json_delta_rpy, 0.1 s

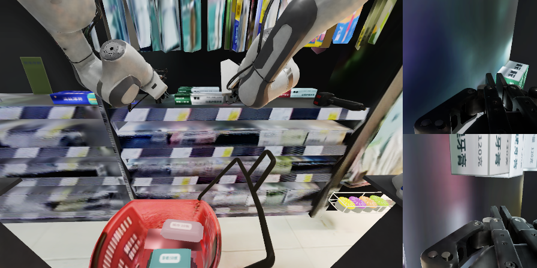R 490 -174 38, 77 9 -63, 63 -1 77, 7. L 496 156 35, 83 -17 -53, 54 0 84, 9. Camera -217 -4 198, 88 -2 -47, -2 -100 1

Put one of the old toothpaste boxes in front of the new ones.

{"right": {"position": {"x": 0.9, "y": 0.4, "z": -0.2}, "grip": 0.09}, "left": {"position": {"x": 0.4, "y": -0.2, "z": -0.3}}}
